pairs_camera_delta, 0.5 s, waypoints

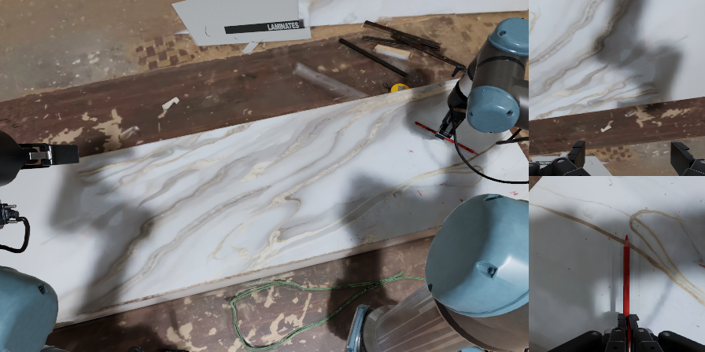R 435 -105 906, 2 43 90, -57 75 -34, 6. L -345 -32 587, 0 -8 100, -100 5 0, 88. Camera 934, -2 -42 -91

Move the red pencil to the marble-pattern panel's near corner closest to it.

R: position x=+69 y=+44 z=-7 rotation rx=+0.7 ry=+14.2 rz=+30.2 grip=-6
